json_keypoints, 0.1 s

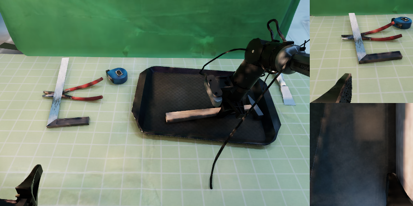R 435 -176 20, 1 22 -98, 98 18 5, 23. L 181 292 144, 97 -4 -25, -5 -100 -4, 100. Camera 13 24 528, 66 0 -75, 2 -100 2
{"right": {"points": [433.9, -201.9, 137.1, 414.1, -179.7, 18.9, 456.3, -171.9, 21.1]}, "left": {"points": [64.7, 296.9, 174.1, 177.7, 232.5, 141.4, 183.6, 352.0, 145.8]}}

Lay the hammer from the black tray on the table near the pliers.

{"right": {"points": [428.3, -195.8, 184.9, 424.7, -170.6, 67.2, 444.2, -166.9, 69.1]}}
